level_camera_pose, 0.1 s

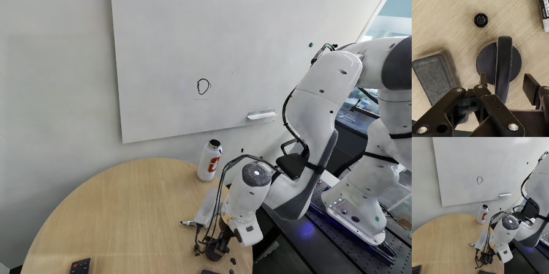R 183 601 276, 1 100 -1, 39 1 92, 48. Camera 671, 12 54 83, 98 -21 0
R546650319501600499539501592048

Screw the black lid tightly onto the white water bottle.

R544654319500600501540500592044
